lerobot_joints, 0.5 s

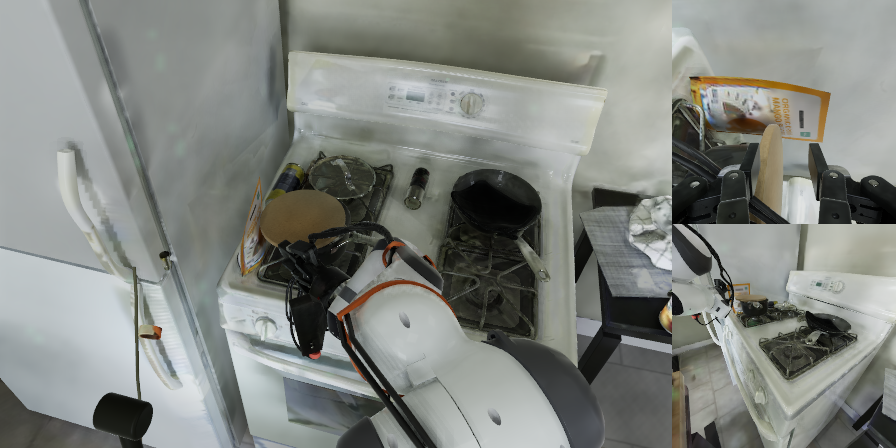R joints -3 -19 38 -157 152 130 -63, 424 354 155, 59 79 -15, 9 12 99, 41. Camera -232 122 970, 67 14 -73, 20 -98 0
{"j1.pos": -2.9, "j2.pos": -18.9, "j3.pos": 37.9, "j4.pos": -157.4, "j5.pos": 152.5, "j6.pos": 129.5, "j7.pos": -63.5, "grip.pos": 46}

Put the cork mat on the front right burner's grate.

{"j1.pos": -4.5, "j2.pos": -12.8, "j3.pos": 38.6, "j4.pos": -156.2, "j5.pos": 153.8, "j6.pos": 125.5, "j7.pos": -69.6, "grip.pos": 47}
